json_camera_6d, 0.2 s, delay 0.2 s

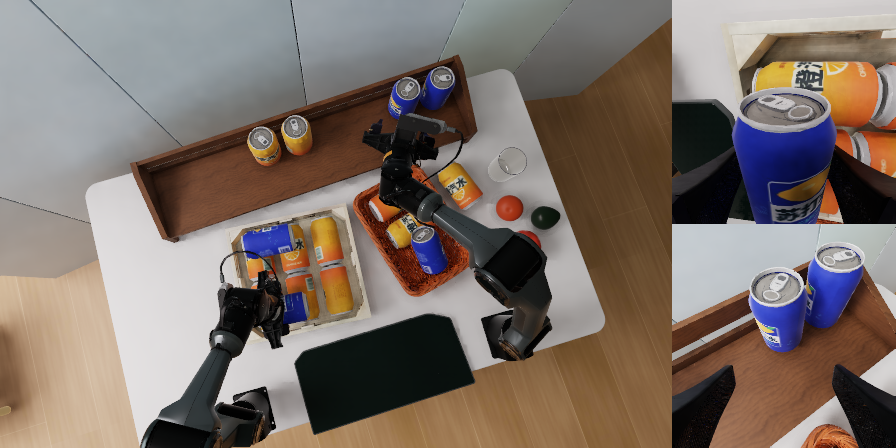R 148 -214 1040, 13 -62 77, 97 23 2, 91. L -126 197 1033, 20 24 95, -22 -93 28, 66. Camera 1152, 0 -15 -99
{"right": {"position": [0.148, -0.214, 1.040], "rotation": [0.194, -0.749, -0.633, 0.972, 0.233, 0.022], "gripper": 0.091}, "left": {"position": [-0.126, 0.197, 1.033], "rotation": [-0.955, 0.264, 0.135, -0.218, -0.935, 0.280], "gripper": 0.066}}

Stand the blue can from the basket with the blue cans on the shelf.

{"right": {"position": [0.156, -0.084, 1.034], "rotation": [0.022, -0.973, -0.230, 1.000, 0.024, -0.004], "gripper": 0.092}, "left": {"position": [-0.125, 0.192, 0.994], "rotation": [-0.957, 0.255, 0.136, -0.209, -0.936, 0.283], "gripper": 0.025}}
